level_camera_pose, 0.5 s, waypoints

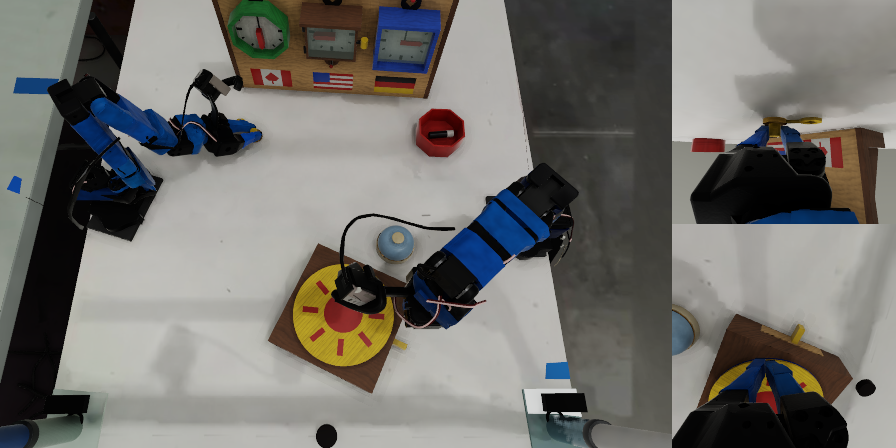R 97 531 75, -9 99 -7, 2 -7 -100, 0. L -153 606 421, 67 57 48, -59 1 81, 12. Camera 623, 0 93 37, 100 0 0
R524633269491599493502493400000 L462652355567557548441501581012

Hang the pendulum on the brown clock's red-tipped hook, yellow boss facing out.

L464647355567556548443498582000
